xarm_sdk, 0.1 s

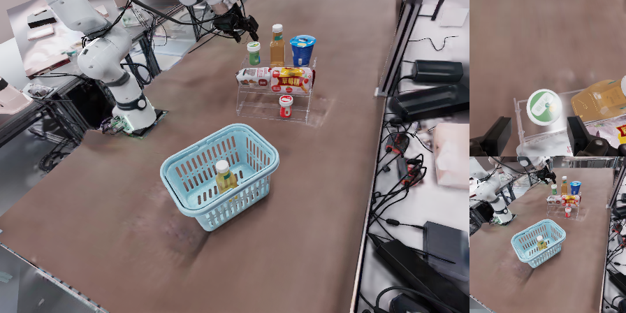R 417 349 270, 18 46 -87, 98 -8 17, 63. Camera 878 -606 743, -37 56 -74, 90 42 -13
arm.set_servo_cartesian([417.3, 348.9, 270.4, 169.1, -28.0, 90.6])
arm.set_gripper_position(841)

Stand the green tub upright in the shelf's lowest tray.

arm.set_servo_cartesian([425.9, 363.7, 241.6, 168.9, -28.0, 90.6])
arm.set_gripper_position(850)
